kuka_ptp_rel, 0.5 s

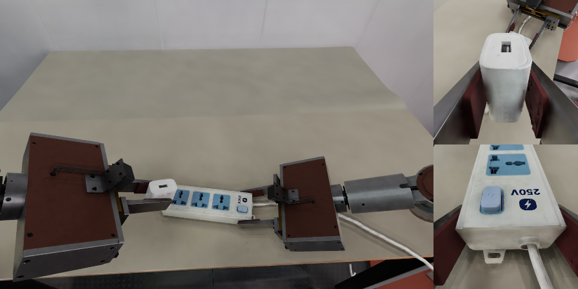R joints 114 -64 -116 -76 90 66 -77, 428 -159 20, 17 85 -50, 98 -20 1, 57. L joints -101 -83 155 -120 -11 66 -4, 399 -9 136, 31 -73 -61, -92 -38 -1, 23. Camera 223 -83 447, 66 -4 -75, -5 -100 1

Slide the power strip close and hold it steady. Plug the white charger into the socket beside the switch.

R: PTP_REL {A1 4.87, A2 -1.67, A3 -3.49, A4 4.86, A5 2.52, A6 8.18, A7 -6.39}
R: GRIP(16.0)
L: PTP_REL {A1 -4.20, A2 2.90, A3 -4.02, A4 19.70, A5 -52.61, A6 -29.11, A7 51.18}
L: GRIP(0.0)
